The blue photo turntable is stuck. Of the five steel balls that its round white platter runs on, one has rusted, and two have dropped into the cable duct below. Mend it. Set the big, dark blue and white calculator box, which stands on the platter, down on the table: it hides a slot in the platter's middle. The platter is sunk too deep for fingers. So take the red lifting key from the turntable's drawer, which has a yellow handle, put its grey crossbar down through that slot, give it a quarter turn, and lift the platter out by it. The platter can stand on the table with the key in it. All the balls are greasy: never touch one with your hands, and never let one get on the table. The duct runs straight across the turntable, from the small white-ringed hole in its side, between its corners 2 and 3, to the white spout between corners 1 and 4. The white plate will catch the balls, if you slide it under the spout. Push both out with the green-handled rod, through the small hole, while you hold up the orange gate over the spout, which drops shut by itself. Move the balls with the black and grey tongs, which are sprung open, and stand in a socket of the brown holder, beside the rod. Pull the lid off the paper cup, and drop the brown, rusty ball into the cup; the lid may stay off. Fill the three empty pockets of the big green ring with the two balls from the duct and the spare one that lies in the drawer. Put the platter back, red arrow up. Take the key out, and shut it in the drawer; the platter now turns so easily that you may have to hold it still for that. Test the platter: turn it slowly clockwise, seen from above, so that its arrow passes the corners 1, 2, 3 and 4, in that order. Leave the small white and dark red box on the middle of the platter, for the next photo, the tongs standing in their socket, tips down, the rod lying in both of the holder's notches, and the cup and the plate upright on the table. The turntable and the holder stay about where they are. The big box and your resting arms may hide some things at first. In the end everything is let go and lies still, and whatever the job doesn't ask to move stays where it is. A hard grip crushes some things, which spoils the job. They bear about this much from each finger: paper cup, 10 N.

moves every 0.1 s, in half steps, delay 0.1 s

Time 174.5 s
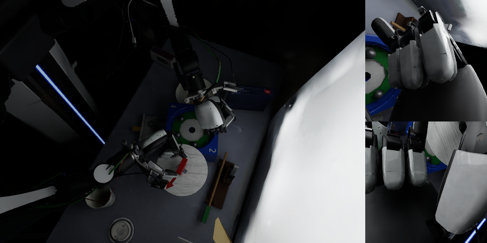C566 R501687300545586476453500412049 L540690345525592530511528405023

R526494579496518499490 L512494537507488523500
R524494585496520499490 L511496533507488523500
R523496587497524501490 L509498532511488526500
R522496578497518501490 L507496523507492523500
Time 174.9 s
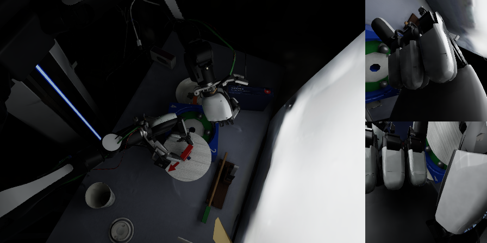C566 R505687312538586467438498422049 L541689352506593537514536408023

R522492584496518499490 L506496521507492525500
R523492587494524498490 L504498522508490530500
R520492571494518498490 L507498517507492523500
R520490577494518498490 L507498517507490523500
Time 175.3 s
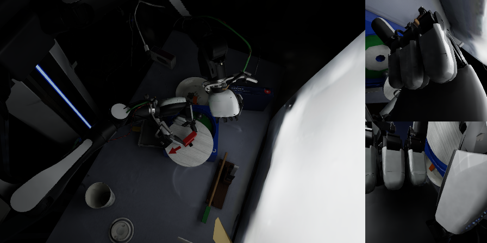C566 R508687325531587460426495433049 L542689356487590541512542410023

R522490578494526500490 L502500520509490530500
R520490558494520498490 L504498514506492523500
R517496568495518496490 L505498516506492523500
R516502564495522496490 L503498518506492527500
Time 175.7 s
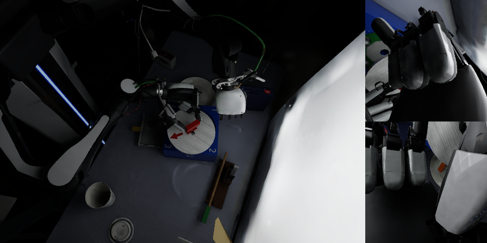C566 R510687336523586454417492445049 L542689360470585544510548413023

R515502553494520498490 L503498516507492523500
R509514538496508499490 L503498516506492521500
R504524520 L500498515504494520500
R505526506 L500498513504494520500
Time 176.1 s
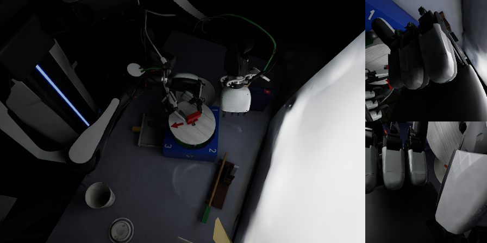C566 R512689345518585451412491453049 L542689363455577545506553415023

R504522499 L503498511503494516500
R506510502497502495490 L502498507501496511500
R505506504 L500498508501496511500
R503506505 L496498511502494515500
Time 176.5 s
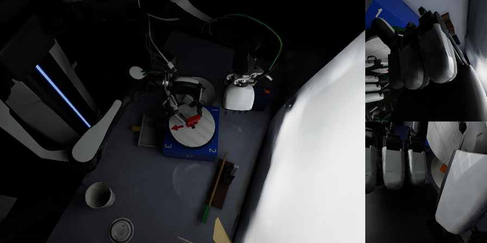C566 R512693344517585450411491455049 L542688365446571545504555417023

R501506503 L498498514503494516500
R504504501 L498498514503494516500
R504502501 L497500510504494514500
R504500501 L499500504501496509500
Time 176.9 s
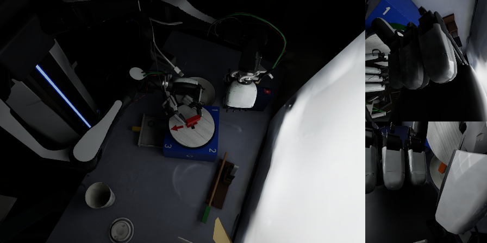C566 R512695344517585450411491455049 L542688368438565544501557418023

R503498503
R503496503
R506494502
R504498501
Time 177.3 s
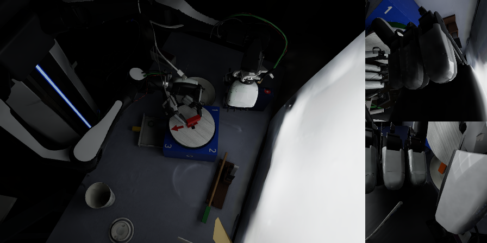C566 R512695344518585450411491455049 L542688368436563543501557418023

hold
hold
hold
hold
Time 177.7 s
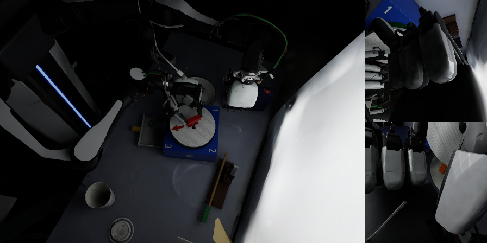C566 R512695345518584449411492455048 L542688368436563543501557418023

hold
R498508499
R496516501
R496522501
R497522501
R502516501 L484508476503512499500
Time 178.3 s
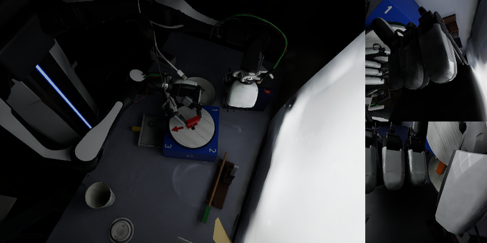C566 R512698345518584449411492455048 L542688368436563543501557418023

R503512499503500499490 L471516451506526495500
R501510498 L469516444506528495500
R499508497506500495490 L465516439504530495500
R499506496506500494490 L463518436504530495500
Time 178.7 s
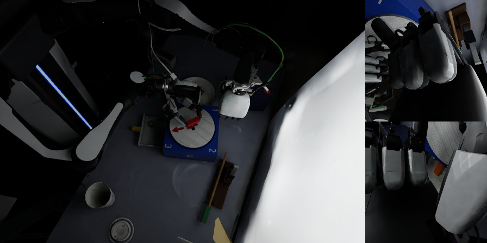C566 R512700345519585451411494454048 L537690361443563554490560420023

R498506493506500495490 L468518448504526495500
R497504495 L468518448504526495500
R494504498503500499490 L469516451504526495500
R496504501 L471516458504522495500
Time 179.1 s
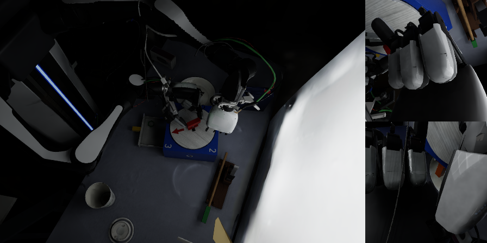C566 R512701344522586453411498455048 L531693351455563564479562424023

R496504501 L476514463502518494500
R496504499 L486516472501514496500
R496504499 L493518483501510498500
R496502499 L497518491
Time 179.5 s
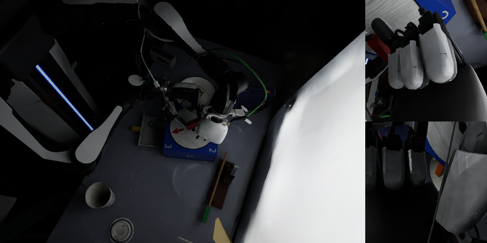C566 R512701344523585453411499454048 L527696344465563569471563428023

R496502499 L498516493501504498500
R496504499 L499514491
L497512491501504498500
L497512491
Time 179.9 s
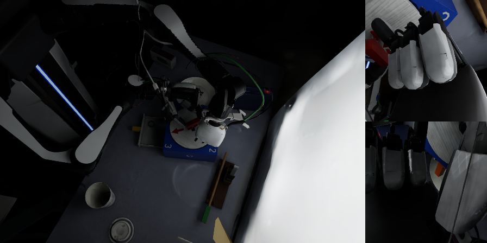C566 R512701344523586454411499454048 L526699343467563571470564429023

L498510493501504498500
L499506496
hold
hold
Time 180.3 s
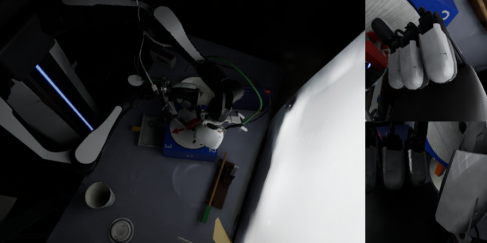C566 R512701344523586454411499454048 L526701342469563571469564430023

hold
hold
L503512499
L503526499
L502528501
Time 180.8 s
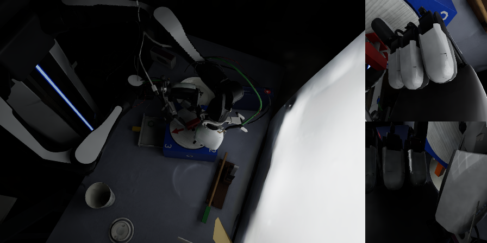C566 R512701344522586454411499455048 L526702342470563571469564430023

L499524502
L495510488499508502500
L491506476499516502500
L487506469502520501500
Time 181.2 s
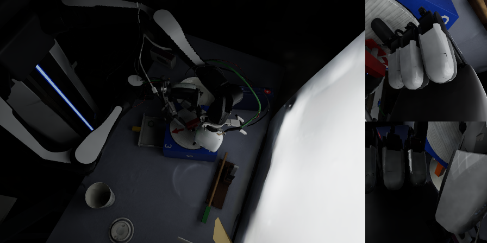C566 R512701344522586454411499455048 L526705341472563572467564431022

L481506467502520501500
L477504468502520501500
L474504469502520501500
L472504475502522501500
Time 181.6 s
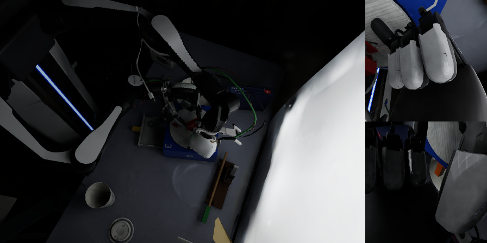C566 R512701344522586454411499455048 L524705335481563575458564436022

L470504476499522502500
L479504487499514502500
L478504491502512501500
L477504493502514501500
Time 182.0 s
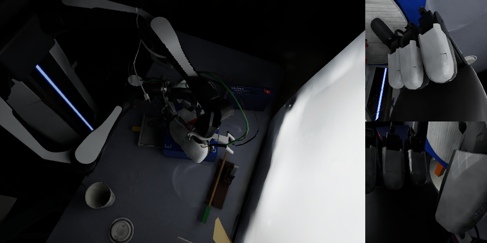C566 R512701344522586454411499455048 L520705331490563577451564441022

L475504492501514503500
L481504494501508503500
L486504498500508500500
L485504500500510500500
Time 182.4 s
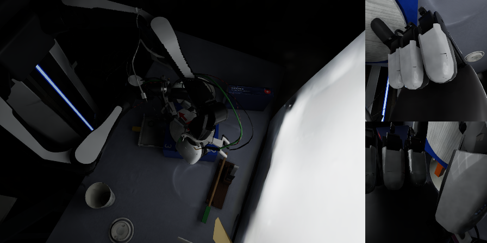C566 R512701344522586454411499455048 L516705329496563577447564445022

L484504499502510501500
L484504499502510501500
L487504500500508500500
L491504501
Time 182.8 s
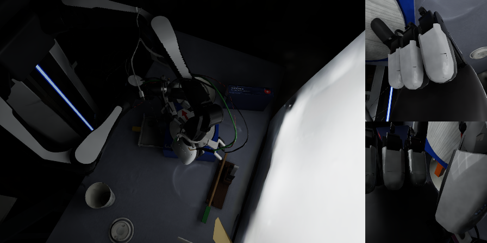C566 R512701344522586454411499455048 L514705329501563578443564448022

L495504503
L499504502
L499504502
L499504502
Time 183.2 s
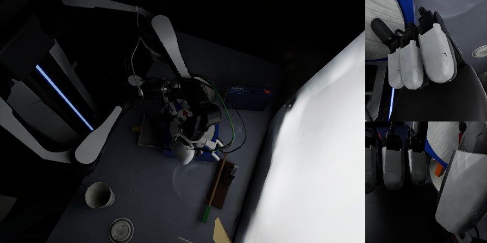C566 R512701344522586454411499455048 L513705329502563577443564449022

L499504502
L499504502
L499504502
L499504502
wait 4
L508502502502496501500
L513502504502492501500
L513486500500492500500
L508472494
L526464504497486495500
